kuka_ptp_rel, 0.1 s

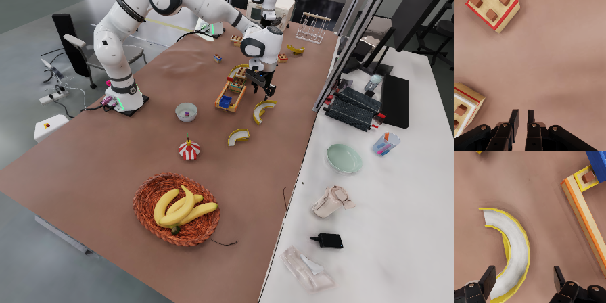R joints 45 46 -28 -80 25 122 123, 664 -207 111, 0 0 -100, -94 35 0, 75. L joints -73 8 54 -142 -11 147 1, 460 394 108, 1 0 -100, -17 -99 0, 15. Camera 851 -1151 851, -20 55 -81, 90 43 7

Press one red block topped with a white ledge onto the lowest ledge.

R: GRIP(74.2)
L: PTP_REL {A1 0.91, A2 -0.59, A3 0.43, A4 -0.48, A5 0.70, A6 0.44, A7 2.88}
L: GRIP(14.6)
